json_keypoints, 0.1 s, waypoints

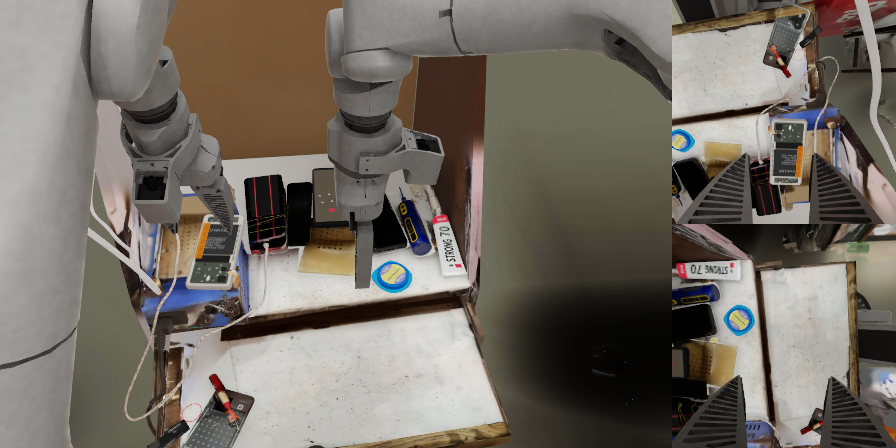R 495 1 251, 0 3 -100, -100 0 0, 94. L 521 221 304, 20 -1 -98, 7 100 0, 67. Camera -64 49 906, 69 -2 -73, -5 -100 -2
{"right": {"points": [494.9, -2.6, 371.0, 551.9, 1.3, 251.1, 437.9, 0.7, 251.0]}, "left": {"points": [496.2, 223.0, 421.4, 523.7, 265.1, 304.0, 517.9, 177.8, 304.0]}}

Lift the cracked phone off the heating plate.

{"right": {"points": [494.2, -2.9, 370.8, 552.0, 1.0, 251.0, 436.6, 0.4, 250.8]}, "left": {"points": [506.9, 225.8, 407.3, 528.4, 268.1, 288.8, 525.8, 180.8, 289.3]}}
